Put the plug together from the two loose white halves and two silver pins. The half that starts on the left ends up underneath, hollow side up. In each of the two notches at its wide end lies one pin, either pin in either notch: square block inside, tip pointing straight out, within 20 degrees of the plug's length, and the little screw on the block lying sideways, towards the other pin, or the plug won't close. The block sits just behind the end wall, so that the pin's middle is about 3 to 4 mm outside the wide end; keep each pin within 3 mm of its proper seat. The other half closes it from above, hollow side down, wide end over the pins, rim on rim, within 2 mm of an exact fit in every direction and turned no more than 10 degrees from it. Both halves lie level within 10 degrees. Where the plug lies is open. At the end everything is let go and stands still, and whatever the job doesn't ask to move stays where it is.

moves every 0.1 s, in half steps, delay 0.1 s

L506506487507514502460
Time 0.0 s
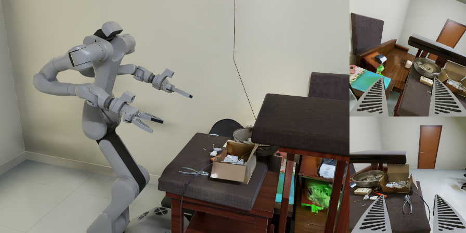C520 R481652631588534468466499406119e335614706 L525653754589535470481468407119e366614795

L510512475513530502460
L516506462515538501460e576564591
L519504459515538501469e590560599
L517510460518538502477
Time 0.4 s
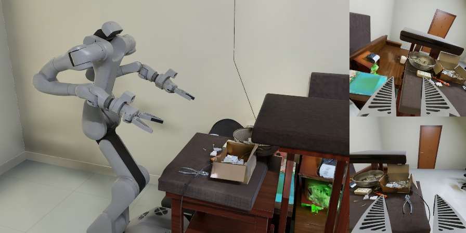C520 R481652631588534468466499406119e335614706 L526655751581540457464476410059e375622805

L515510460518538502494
L516510462515538501500
L517510464515538501500
L517510466518538502500
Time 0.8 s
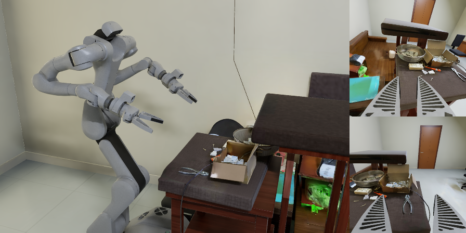C520 R481652631588534468466499406119e335614706 L529658744567547443443485420043e396630820

L518510468520538501500e632482582
L519510470518538502500e631462578
L518514472520538501500
L518514472520536501500
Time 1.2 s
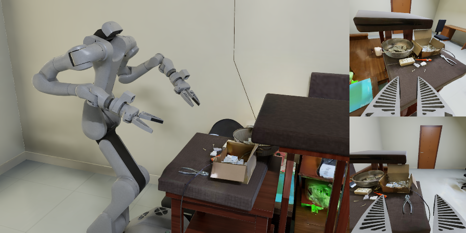C520 R481652631588534468466499406119e335614706 L532661738550555434424492436043e420627834

L518512472520536501500
L518512474518536502500
L520508473517538500500e619416522
L522508473519536499500e619410510
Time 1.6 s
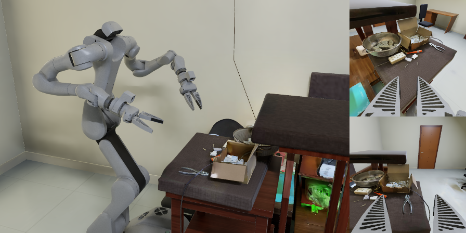C520 R481652631588534468466499406119e335614706 L533664731531565430410496457043e444616841

L523508475519536499500
L527504475518536498500
L531500474518536496500
L537494474518534491500
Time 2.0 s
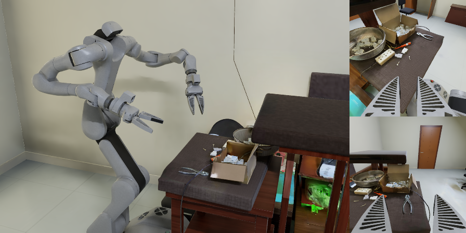C520 R481652631588534468466499406119e335614706 L533670725510574434402497482043e466601840

L545484473516532486500
L552478468515532477500e571498457
L545480460513532476500e564510455
L532488452512532481500
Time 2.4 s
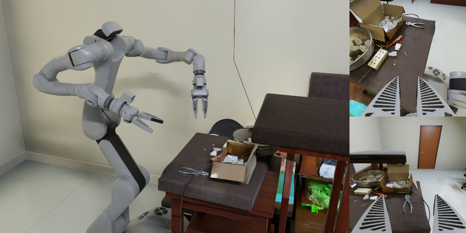C520 R481652631588534468466499406119e335614706 L537674721500582443400505506043e483594832

L532490454514532480500
L532490454514532480500
L528494454512532481500
L525498452513532483500e556476443
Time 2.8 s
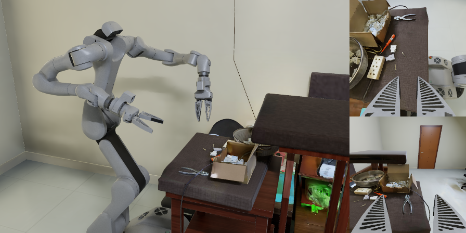C520 R481652631588534468466499406119e335614706 L541676714498588453405514530043e495595821

L521502454515534482500e555468441
L535492455515532477500
L530496453514532480500
L521504452515534484500
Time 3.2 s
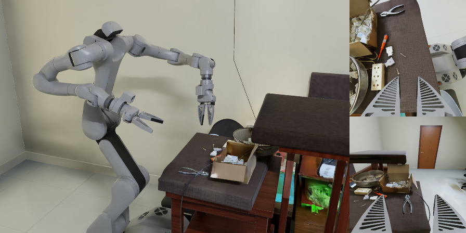C520 R481652631588534468466499406119e335614706 L544679707499594465417519552043e504592810

L519508453515534484500e542464427
L519506453515534484500e539456426
L529494451514532480500
L527500452517534481500
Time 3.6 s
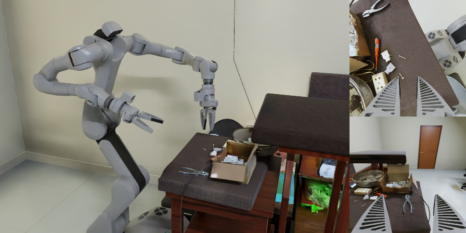C520 R481652631588534468466499406119e335614706 L547683699502597476433519572043e512587796

L515510454517534483500
L517508453515534484500e517460419
L517508453515534484500e513456419
L523500451515534482500
